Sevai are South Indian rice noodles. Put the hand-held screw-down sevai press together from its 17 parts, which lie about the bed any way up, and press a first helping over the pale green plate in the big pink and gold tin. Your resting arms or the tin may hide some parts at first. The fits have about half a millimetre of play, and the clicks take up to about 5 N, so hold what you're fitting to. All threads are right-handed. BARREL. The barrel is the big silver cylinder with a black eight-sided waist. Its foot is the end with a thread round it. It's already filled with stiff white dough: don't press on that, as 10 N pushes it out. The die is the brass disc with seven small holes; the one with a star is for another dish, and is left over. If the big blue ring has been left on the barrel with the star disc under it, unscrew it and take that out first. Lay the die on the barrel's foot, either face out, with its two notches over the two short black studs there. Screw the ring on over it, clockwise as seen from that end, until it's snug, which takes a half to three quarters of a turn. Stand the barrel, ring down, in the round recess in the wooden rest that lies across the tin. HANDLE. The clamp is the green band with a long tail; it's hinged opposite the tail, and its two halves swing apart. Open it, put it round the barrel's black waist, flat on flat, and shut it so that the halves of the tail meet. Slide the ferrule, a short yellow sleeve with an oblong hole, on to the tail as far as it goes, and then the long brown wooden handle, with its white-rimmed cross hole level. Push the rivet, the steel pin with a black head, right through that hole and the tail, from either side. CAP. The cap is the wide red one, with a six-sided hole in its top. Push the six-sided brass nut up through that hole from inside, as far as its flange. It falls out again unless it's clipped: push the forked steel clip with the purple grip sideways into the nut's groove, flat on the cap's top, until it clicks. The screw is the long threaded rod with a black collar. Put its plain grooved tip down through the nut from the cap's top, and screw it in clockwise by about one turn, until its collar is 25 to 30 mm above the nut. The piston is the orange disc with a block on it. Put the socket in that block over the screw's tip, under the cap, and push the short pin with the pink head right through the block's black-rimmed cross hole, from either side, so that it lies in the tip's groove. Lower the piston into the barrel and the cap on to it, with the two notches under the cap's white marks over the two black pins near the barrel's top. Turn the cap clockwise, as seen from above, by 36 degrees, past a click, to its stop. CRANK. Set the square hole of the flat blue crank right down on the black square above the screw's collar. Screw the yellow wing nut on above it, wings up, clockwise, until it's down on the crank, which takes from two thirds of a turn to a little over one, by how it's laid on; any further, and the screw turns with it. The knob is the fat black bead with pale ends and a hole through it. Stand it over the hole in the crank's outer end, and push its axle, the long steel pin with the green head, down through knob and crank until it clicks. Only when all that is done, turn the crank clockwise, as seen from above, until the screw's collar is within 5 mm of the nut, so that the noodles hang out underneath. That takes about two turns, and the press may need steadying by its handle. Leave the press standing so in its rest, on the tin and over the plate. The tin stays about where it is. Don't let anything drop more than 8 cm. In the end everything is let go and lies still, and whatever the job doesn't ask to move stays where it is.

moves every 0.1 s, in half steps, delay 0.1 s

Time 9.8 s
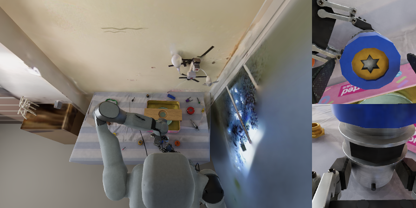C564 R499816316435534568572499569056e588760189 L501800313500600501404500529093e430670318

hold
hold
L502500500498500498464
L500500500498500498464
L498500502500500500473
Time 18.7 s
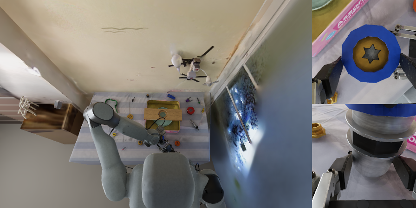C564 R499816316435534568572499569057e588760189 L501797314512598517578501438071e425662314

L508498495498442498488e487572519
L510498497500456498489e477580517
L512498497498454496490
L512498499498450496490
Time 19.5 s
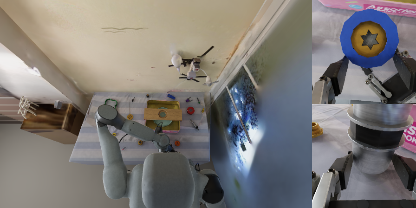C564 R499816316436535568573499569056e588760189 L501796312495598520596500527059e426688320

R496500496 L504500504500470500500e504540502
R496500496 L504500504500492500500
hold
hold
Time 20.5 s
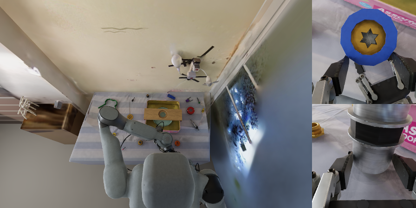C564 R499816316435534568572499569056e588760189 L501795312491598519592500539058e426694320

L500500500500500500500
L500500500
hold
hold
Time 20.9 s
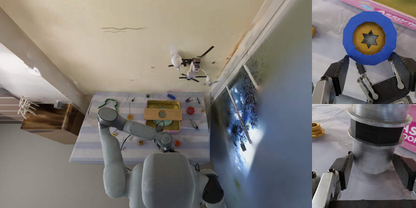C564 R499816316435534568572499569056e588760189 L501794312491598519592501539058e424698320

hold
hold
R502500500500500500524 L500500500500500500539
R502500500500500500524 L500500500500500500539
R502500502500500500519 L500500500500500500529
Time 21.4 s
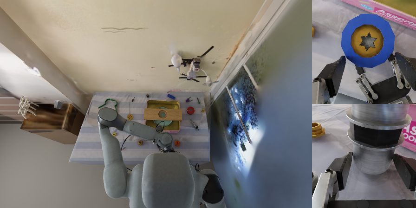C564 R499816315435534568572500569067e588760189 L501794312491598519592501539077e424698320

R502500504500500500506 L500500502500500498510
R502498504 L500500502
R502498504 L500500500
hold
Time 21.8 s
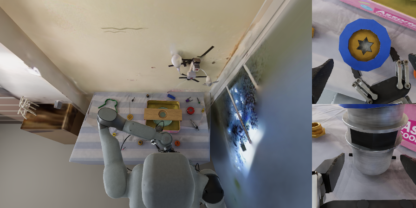C564 R499816315435535568572500569079e588760189 L501794313491598519592500539096e424698320

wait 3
L496500500498524500500
L492500499498550500500
L484498499496574500500
L482498499496590502500
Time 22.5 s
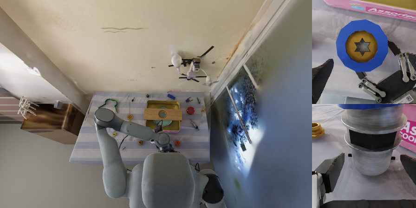C564 R499816316435535568572500569079e588760189 L501794312498598519599500513096e419696318

R500498502 L478498507496598502500
R498494502 L480498507496602504500
R496492504 L477498513498602504500
R494492506 L481500513498600506500
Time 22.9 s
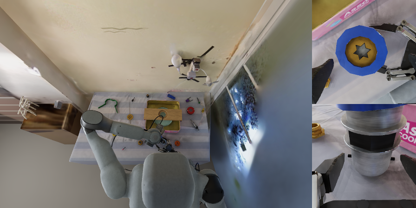C564 R499816316435535568572500569079e588760189 L499794313511599512574500433096e408684311

R493494508 L485500517498596506500e544356497
R491494507500502502500 L487498519498596506500e596314504
R491496507 L476498525501612512500e606336501
R491498507e505504510 L470500522501626516500e608370497
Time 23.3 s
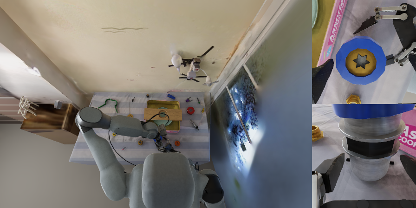C564 R498815317435534568572500569079e587761190 L501794314517599503522499402096e415666310

R491500507e509504513 L471500518503634516500e616392498
R492502503 L471500518505638518500e610416499
R496502502 L471498516507636516500e592448500
L483498517507626512500e566474504
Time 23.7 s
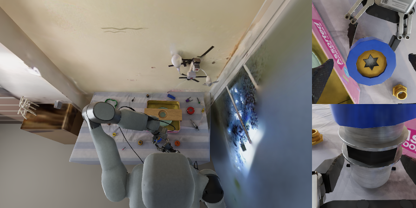C564 R496814319435534568572500569079e588762191 L499794316508599494437501423096e431651311

L495498512505610508500
L508498505506604502500
L506498504506604502500e507512509
L502498500506602502500e485526513
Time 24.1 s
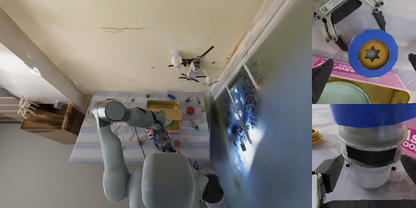C564 R497815319435534568573500569079e588762192 L498793317499600496400499494096e441649311

L510500493502598496500
L505498488502596498500
L499498492502578498500e469530510
L501498492502564498500e459538511
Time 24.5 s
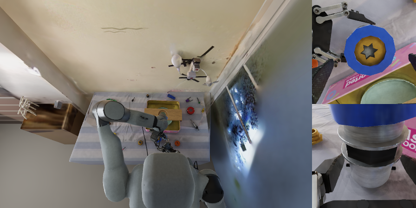C564 R497815319435534568573500569079e588762192 L499793317499600501420499559096e438652313

L505502490498532498500
Re510500505 L505502490498506500500
Re510500505
hold
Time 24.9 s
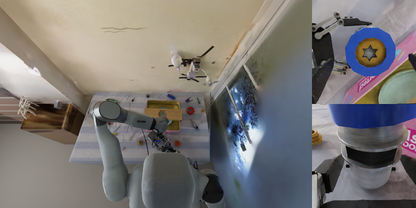C564 R496815319436534568573500568079e588762192 L499793316500600501429499570096e435655314

hold
hold
R498500500500502500462
R498500500500502500462
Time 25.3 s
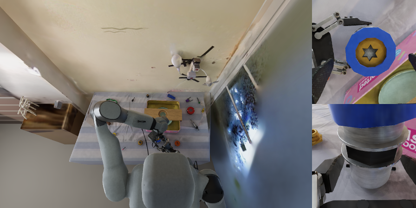C564 R496815319436534568573500568074e589762192 L499793316500600501428499570096e435655314

R496500500500500500473
R498500500500500500487
R498500500500500500487
R496500500500500500487
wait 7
L500502500498514500500
L498504498498528500500
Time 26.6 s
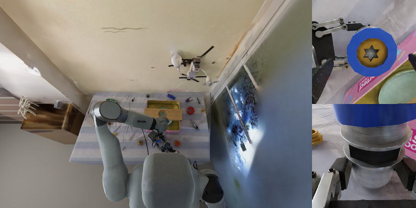C564 R496815319436534568573500568056e588762192 L499793316499600500432499573096e434656314

L500506498498538498500
L500506496498546498500
L498512494496546500500
L498518494496546500500e528486500
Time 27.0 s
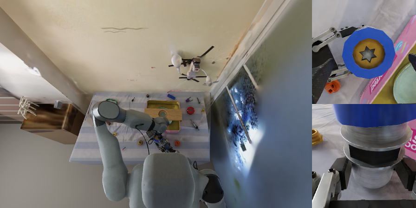C564 R496815319436534568573500568056e588762192 L499795316500600499458501591096e434659315

L496524498498538500500e538480500
L492524501500530502500
L494514502500516502500
L496506498e510494499
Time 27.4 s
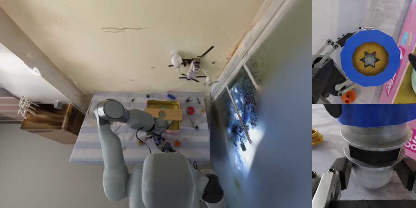C564 R496815319436534568573500568056e588762192 L499799316500600499479501598096e438658316

Le510490497
hold
hold
L500498500500500500461
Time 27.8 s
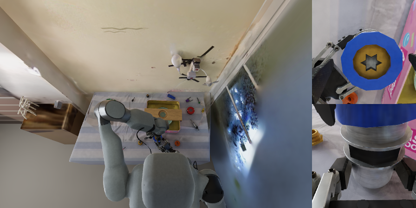C564 R496815319436534568573500568056e588762192 L498799316500600498479501598096e439657316

L500498500500500500461
L500498500500500500471
L500500498500500500487
L500500500500500500487
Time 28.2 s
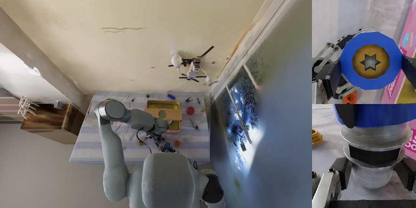C564 R496815319436534568573500568056e588762192 L498799316499600499479501598071e439657315

L500500500500500500487
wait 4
L500500500500480500490
L500498500500460500490
L500500500500500500490
R504500504 L500500500500500500490
L500500498500488500490
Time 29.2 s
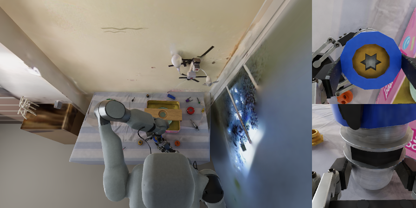C564 R495815318435534568573500569056e588762192 L498799316499600498468501595071e439657315

L500500500500494500490
hold
hold
L500500500500510500490
L500502498500522500490
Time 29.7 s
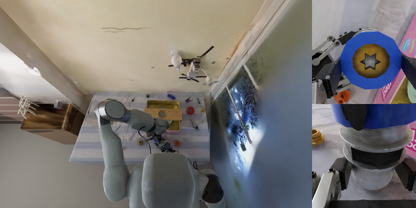C564 R495815319435534568573500569056e588762192 L498799316500600499467501594071e439657315

L498502498498526500490e522482495
R496500496 L500500500500500500490
R496500496 L500500500500500500490
L500500498498506500490
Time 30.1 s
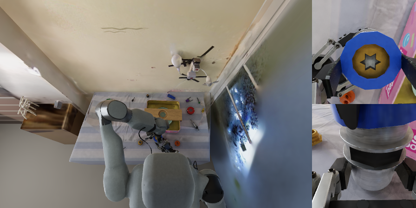C564 R496815319436534569573500568056e588762192 L499799316500600499475501597071e441655315

hold
hold
Le490510503
Le490510503
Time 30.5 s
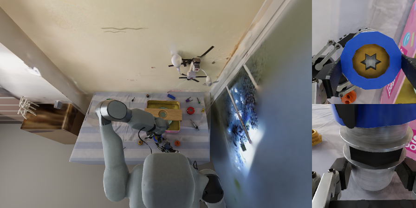C564 R496815319436534569573500568056e588762192 L499799316500600498477502597071e441655315

hold
hold
hold
L502502500500498498490
L502506500500494498490
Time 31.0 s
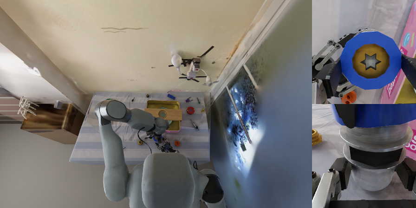C564 R496815319436534569573500568056e588762192 L499799316500600498477502597071e440655315

L502512500e522492499
L502514498e528490500
L498512502
L500522502e520504505
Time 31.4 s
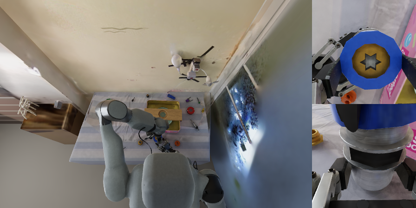C564 R495815318436534568573500569056e588762192 L499800315501600497475503597071e442655315

L500520504502494500490e522500503
R504500502 L500524504502488500490e524502504
R504498504 L500522504502498500490e520506505
R504498504 L498520504500512500490
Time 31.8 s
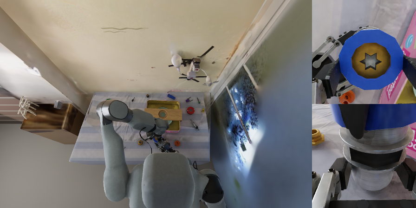C564 R495815318435534568573500569056e588762192 L499801315501600498472502596071e443655315

R504500504 L496516504500504500490e506508504
R502500502 L494512502500486502490e506504502
R504502502 L494522504500496502490e510512507
L494518504500512502490
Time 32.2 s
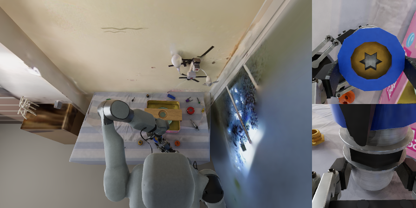C564 R495815318435534568573500569056e588762192 L500801315501600498472502596071e444655315

L492526503500508502490e507516509
L490524499500494502490
L488524501500492502490e506514506
L486524501e504510504
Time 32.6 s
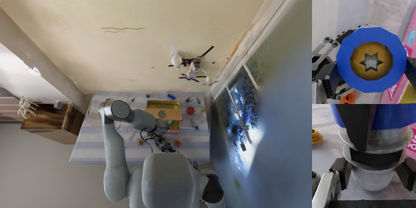C564 R496815319436535568573500568056e588762192 L501803316502600498476502597071e444656316

L488526501
L486522501e502508504
L500500500500500500490
L500500500
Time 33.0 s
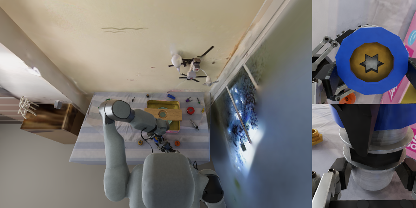C564 R496815319436534568573500568056e588762192 L501803316502600498475502597071e445657316

hold
hold
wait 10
L498500502500490500490
L498500502500482500490
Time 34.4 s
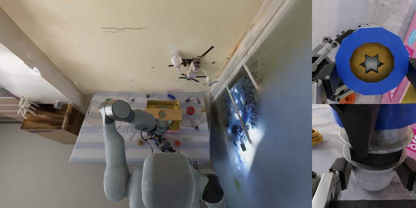C564 R496815318435535568573500569056e588762192 L501804316502600498473502596071e445657316

L500500500500500500490
L500500500500500500490
hold
hold
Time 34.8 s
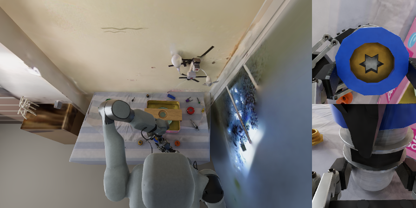C564 R496815318436535568573500569056e588762192 L501803316502600498470502595071e444657316

hold
hold
L500500498500508500490
L500500498500518500490
L500500498500522500490
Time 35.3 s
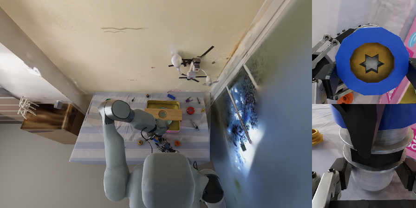C564 R496815319436534568573500568056e588762192 L501803316502600498475502597071e444657316

L500502498500522500490
L500502498500522500490
L500502496500522500490
L500502498500522500490
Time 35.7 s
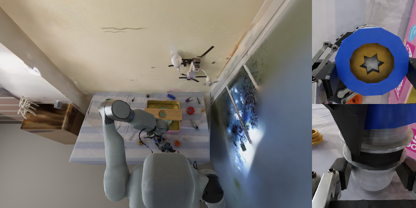C564 R496815319436534568573500568056e588762192 L501804315502600498490502599071e445657316

L500500498500522502490
L500500498502522502490e518490497
L500500498502522500490
L500500498500512500490
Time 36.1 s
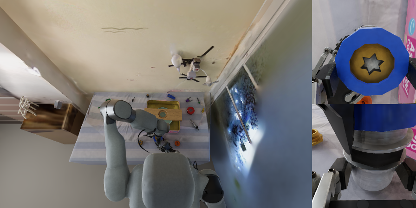C564 R496815319436534568573500568056e588762192 L501804315501600498505502600071e447656316

hold
hold
hold
L500500498500502500514
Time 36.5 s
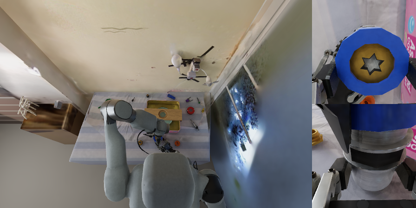C564 R496815319436534568573500568056e588762192 L501804315501600498506502600071e447655316

L500500498500502500514
L500500498500500500512
hold
hold
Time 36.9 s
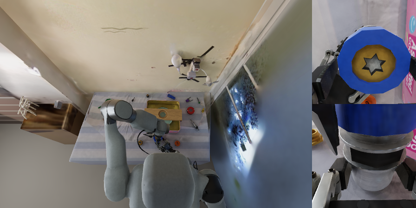C564 R496815319436534568573500568056e588762192 L501804315501600498507502600084e447655316

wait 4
L496494502
L492490503502500502500
L490486505
L490486503504500502500
L492490501
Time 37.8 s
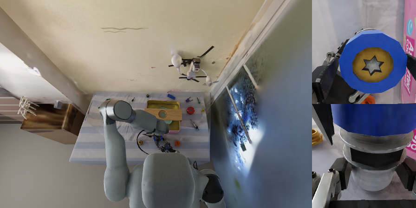C564 R496815319436534568573500568056e588762192 L499802315500600499507501600084e447654315

L498496500
hold
hold
hold
L500498502500500500473
